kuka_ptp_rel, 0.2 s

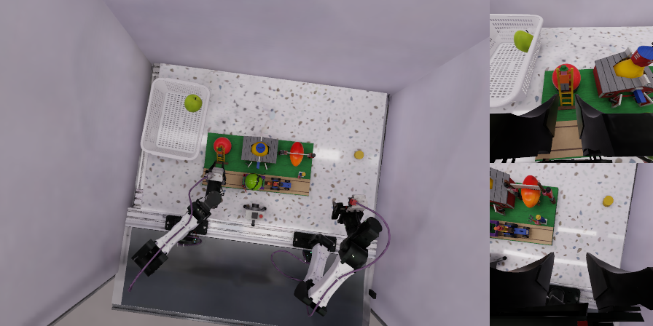R joints -28 48 62 -61 -27 -25, 207 -337 236, 74 12 -66, 15 -99 -1, 56. L joints -39 62 21 23 -37 -11, 303 178 134, 97 -2 -25, -2 -100 0, 30. Camera 274 52 1429, 4 1 -100, 13 -99 -1

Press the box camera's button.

R: GRIP(55.7)
L: PTP_REL {A1 -0.22, A2 -0.01, A3 0.15, A4 -0.23, A5 -0.38, A6 -0.18}
L: GRIP(30.2)
